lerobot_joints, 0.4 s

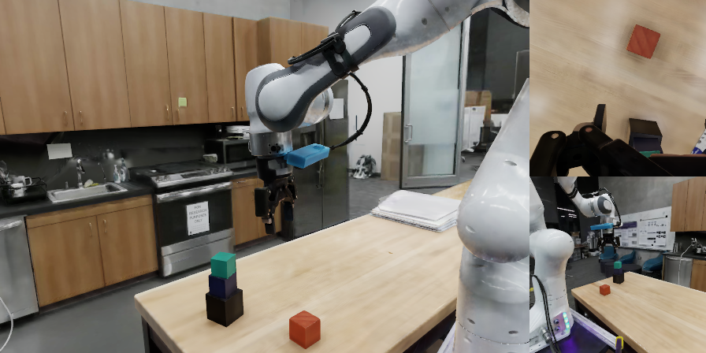R joints 3 -21 6 -143 1 119 -2, 397 54 252, -9 -4 -99, -18 98 -2, 89. Camera -61 650 521, 63 -75 -20, -77 -64 -3
{"j1.pos": 2.7, "j2.pos": -20.9, "j3.pos": 5.8, "j4.pos": -143.4, "j5.pos": 0.7, "j6.pos": 118.9, "j7.pos": -2.5, "grip.pos": 100}

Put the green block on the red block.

{"j1.pos": 3.0, "j2.pos": -0.6, "j3.pos": 6.5, "j4.pos": -125.4, "j5.pos": -0.3, "j6.pos": 124.7, "j7.pos": -5.6, "grip.pos": 100}
